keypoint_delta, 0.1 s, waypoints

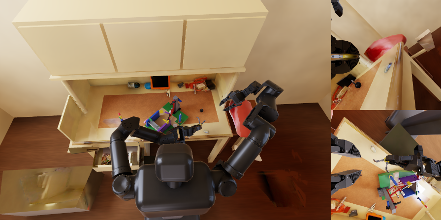R 370 976 672, -52 86 0, -55 -33 77, 29. L 234 1140 614, 82 32 48, -55 66 51, 4. Camera 1249, -1 83 55, 100 1 0

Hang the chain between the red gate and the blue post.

R481521500502501498496498504 L501497500499498501495508503
